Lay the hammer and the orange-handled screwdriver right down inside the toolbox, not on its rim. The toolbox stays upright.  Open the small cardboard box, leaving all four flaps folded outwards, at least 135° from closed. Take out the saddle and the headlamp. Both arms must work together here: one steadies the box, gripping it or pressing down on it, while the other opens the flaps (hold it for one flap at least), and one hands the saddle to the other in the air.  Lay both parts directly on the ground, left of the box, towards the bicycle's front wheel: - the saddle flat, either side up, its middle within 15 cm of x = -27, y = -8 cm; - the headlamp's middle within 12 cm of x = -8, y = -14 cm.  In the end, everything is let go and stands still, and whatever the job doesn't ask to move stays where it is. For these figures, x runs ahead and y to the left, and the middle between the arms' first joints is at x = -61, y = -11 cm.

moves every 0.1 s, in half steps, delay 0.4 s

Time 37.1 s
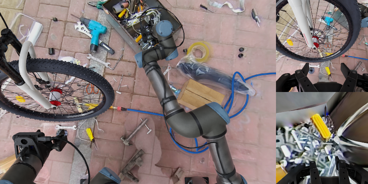C583 R515794383482592534473462588045 L413693238498587549600501502087

R488444500503500504500
R464322493510500508500
R445206478517500513500
R457268480516500511500
R474338480512500508500
R492442491
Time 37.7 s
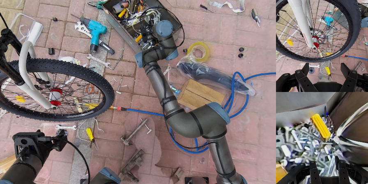C583 R514790383481592534473462588045 L413693238498587549600501502087

R493452493
R498490498
R498494500
R498494500
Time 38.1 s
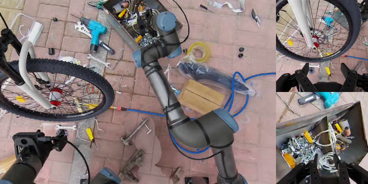C583 R507751380475587542475453585045 L413693238498587549600501502087

R498494500
hold
R497496493
R489492474498498500500
